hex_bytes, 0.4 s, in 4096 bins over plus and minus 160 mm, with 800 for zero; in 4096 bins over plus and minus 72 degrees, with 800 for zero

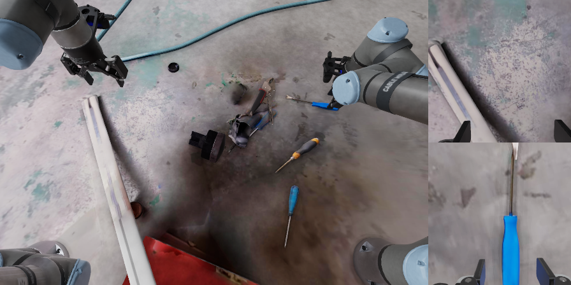R 443 715 480, 0 100 0, 24 0 97, 57. L -304 535 411, 0 100 1, 100 0 -9, 87. Camera 768, 1 92 39, 100 -1 0

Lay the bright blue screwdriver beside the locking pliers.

7F77FF80A80080080059776D4A773B8008087B4014
